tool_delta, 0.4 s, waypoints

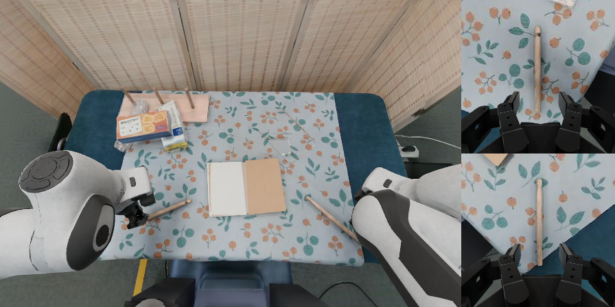R 360 594 67, 0 100 0, 69 0 72, 52. L -266 596 92, 0 100 0, 38 0 -93, 53. Camera 766, -1 92 40, 100 1 0

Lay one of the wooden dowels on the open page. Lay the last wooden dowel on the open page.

R500503637500501499501 L502498635500500500501
